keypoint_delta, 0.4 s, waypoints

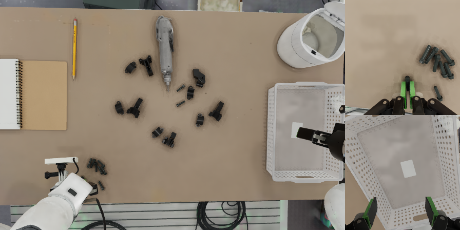R 424 676 -95, 0 100 0, 95 0 -30, 83. L -232 790 -249, 0 100 0, 99 0 13, 5. Camera 803, 6 100 -5, 100 -6 0

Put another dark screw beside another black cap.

R500500500496501502505500499 L500461500496500498505500500
